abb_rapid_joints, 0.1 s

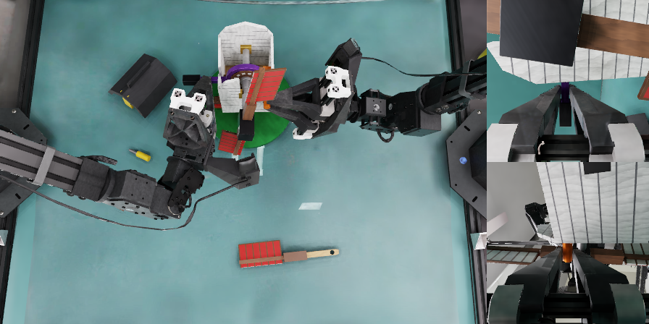R joints -16 24 55 -14 -92 104, 65 -42 168, 2 97 26, -17 26 -95, 9. L joints -15 21 26 82 83 -49, 101 62 149, 95 -24 -18, -18 1 -98, 8. Camera -165 -11 786, 22 2 -98, 1 -100 -2
T_ROB_R: MoveAbsJ [-16.3,23.7,54.8,-13.9,-91.6,103.8], vmax, fine, tool0;
T_ROB_R: g_MoveTo 8.9;
T_ROB_L: MoveAbsJ [-14.9,20.5,25.8,82.0,82.7,-49.2], vmax, fine, tool0;
T_ROB_L: g_MoveTo 7.7;

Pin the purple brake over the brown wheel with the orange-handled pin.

T_ROB_R: MoveAbsJ [-15.9,23.6,55.0,-13.5,-91.7,103.7], vmax, fine, tool0;
T_ROB_R: g_MoveTo 22.1;
T_ROB_L: g_MoveTo 20.8;
